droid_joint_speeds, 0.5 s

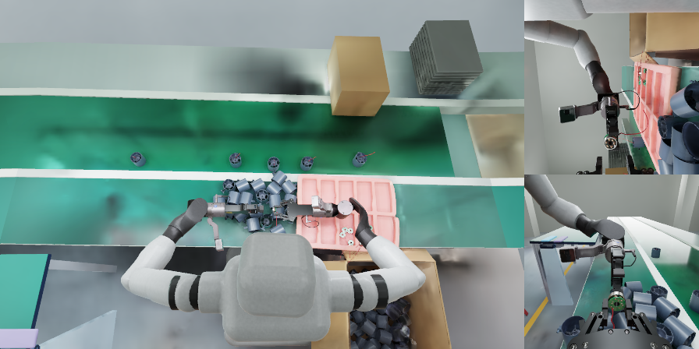R joints 7 46 -44 -90 41 -23 57, 286 -26 172, 1 100 -2, 100 -1 -2, 22. L joints -9 46 42 -88 81 -55 41, 291 43 173, 1 -100 0, -1 0 -100, 35. Camera 32 29 1347, 32 0 -95, 0 -100 -1

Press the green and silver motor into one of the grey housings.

[0.02, -0.04, -0.01, 0.04, 0.00, -0.03, 0.03, 1.00, 0.00, 0.00, 0.00, 0.00, 0.00, 0.00, 0.00, 0.51]
